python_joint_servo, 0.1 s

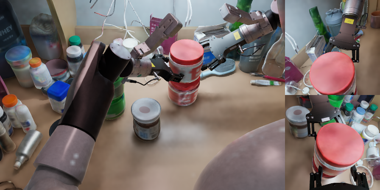R joints 57 48 -55 -66 28 -1 64, 545 -169 157, 24 78 -58, 96 -12 24, 62. L joints -48 17 46 -75 -9 28 -47, 539 -72 150, 31 -78 -54, -95 -24 -20, 63. Camera -45 217 726, 65 -21 -73, -33 -95 -1
right.servo_j([0.995, 0.834, -0.964, -1.151, 0.490, -0.012, 1.118])
right.gripper.move(0.062)
left.servo_j([-0.839, 0.302, 0.811, -1.317, -0.163, 0.490, -0.823])
left.gripper.move(0.063)

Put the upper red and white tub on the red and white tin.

right.servo_j([0.979, 0.818, -0.971, -1.145, 0.492, -0.032, 1.114])
right.gripper.move(0.057)
left.servo_j([-0.830, 0.289, 0.815, -1.316, -0.163, 0.469, -0.815])
left.gripper.move(0.057)
